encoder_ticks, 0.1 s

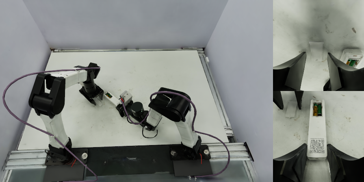R joints 55 119 33 72 9 1, 281 50 18, 68 69 -24, 71 -70 0, 36. L joints -18 110 72 -50 -5 -63, 318 189 19, 7 7 -100, 71 -70 0, 46. Camera -185 -26 867, 55 -2 -83, -4 -100 1
2670,3403,2424,2864,2155,2064,36,1841,3303,2867,1485,1996,1330,46

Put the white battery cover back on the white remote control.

2669,3401,2426,2865,2154,2065,0,1841,3303,2854,1500,1997,1328,48
